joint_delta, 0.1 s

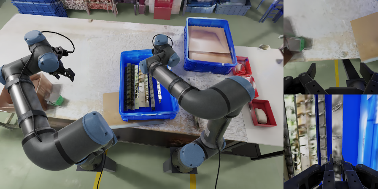R joints -61 -106 -94 -70 90 25, 574 -138 189, 0 0 -100, 6 -100 0, 13. L joints -54 -77 -100 -93 90 44, 398 430 346, 0 0 -100, -17 -99 0, 87. Camera -125 -50 1085, 50 2 -87, 2 -100 -1

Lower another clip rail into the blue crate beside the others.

R500478466555500500487
